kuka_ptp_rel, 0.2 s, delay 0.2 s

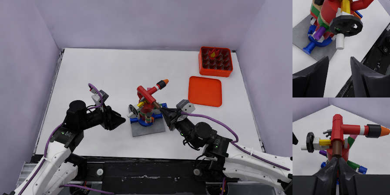R joints 63 44 25 20 23 1, 196 -57 259, 77 64 2, 64 -77 0, 0. L joints -19 40 28 -10 37 -18, 192 119 198, 49 -82 -30, -65 -58 49, 36. Camera -166 15 965, 51 0 -86, 0 -100 0

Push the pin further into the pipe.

R: PTP_REL {A1 -0.31, A2 1.12, A3 0.19, A4 0.91, A5 -0.34, A6 -0.07}
L: GRIP(36.0)
